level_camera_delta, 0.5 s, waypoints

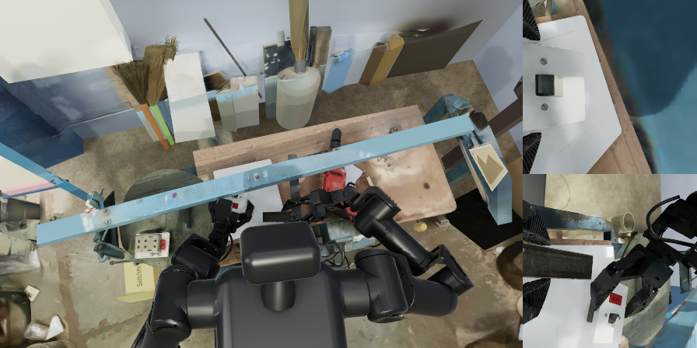R 72 1197 259, -80 59 -13, -15 0 99, 38. L -101 1252 350, 18 57 80, 98 0 -22, 94. Camera 1287, -1 95 33, 100 1 0

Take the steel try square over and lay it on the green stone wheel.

R501500500500500500484 L503472478499500500501
